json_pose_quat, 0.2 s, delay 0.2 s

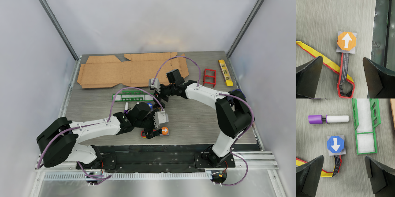R 325 -7 86, 9 79 -60, 100 -9 3, 75. L 157 -18 75, 7 -78 -62, -100 -9 1, 75. Camera -112 24 853, 50 1 -87, -1 -100 -2
{"right": {"position": [0.325, -0.007, 0.086], "rotation": [0.292, -0.657, -0.608, -0.338], "gripper": 0.075}, "left": {"position": [0.157, -0.018, 0.075], "rotation": [0.297, 0.665, -0.605, 0.321], "gripper": 0.075}}

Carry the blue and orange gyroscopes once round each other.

{"right": {"position": [0.311, 0.006, 0.090], "rotation": [0.327, -0.632, -0.625, -0.319]}, "left": {"position": [0.150, -0.035, 0.089], "rotation": [0.322, 0.638, -0.622, 0.320]}}
